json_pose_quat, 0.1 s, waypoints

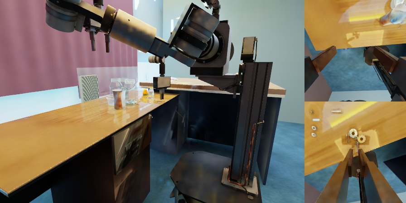R 358 -78 37, 0 0 -100, -36 -93 0, 10. L 422 452 362, 1 1 -100, -5 -100 -2, 74. Camera -160 1014 290, 47 -85 -23, -88 -48 0
{"right": {"position": [0.358, -0.078, 0.037], "rotation": [0.003, -0.983, 0.185, 0.000], "gripper": 0.010}, "left": {"position": [0.422, 0.452, 0.362], "rotation": [0.007, -1.000, 0.025, -0.007], "gripper": 0.074}}

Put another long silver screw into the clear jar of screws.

{"right": {"position": [0.356, -0.080, 0.035], "rotation": [0.000, -0.983, 0.185, 0.002], "gripper": 0.009}}
